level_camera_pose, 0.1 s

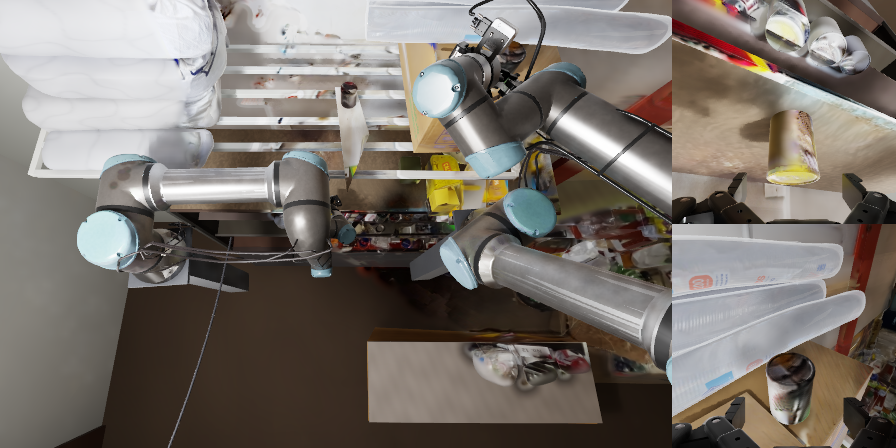R 337 536 504, 62 50 61, 70 -1 -71, 88. L -80 1326 503, -40 60 69, -87 -2 -49, 88. Camera 1434, 0 96 28, 100 0 0
R584634376562550561570499429088 L480831376460560569413498451088

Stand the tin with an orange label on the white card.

R584634376562550561571499429087 L479833377460561568414500450088
